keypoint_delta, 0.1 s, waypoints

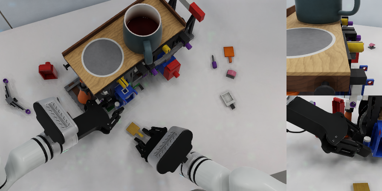R -1 907 175, -56 68 46, 64 0 77, 24. L -67 870 241, 68 47 56, 63 0 -77, 22. Camera 922, 0 96 30, 100 0 0

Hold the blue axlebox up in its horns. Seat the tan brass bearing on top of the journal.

R501500500514500519484500482 L500500499485499518513499484
